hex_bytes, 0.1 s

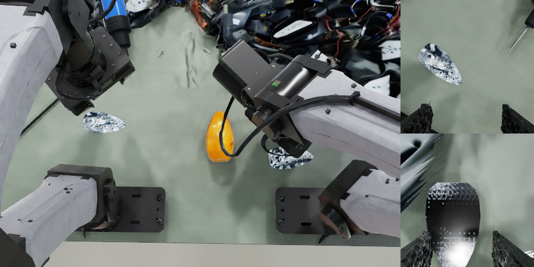R 111 690 174, 17 97 18, 73 -1 -68, 47. L -168 605 208, 0 100 0, 76 0 64, 54. Camera 704, -4 97 22, 100 4 0

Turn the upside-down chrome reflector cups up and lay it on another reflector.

8047FF8058008008008EF8008008008008008006A7
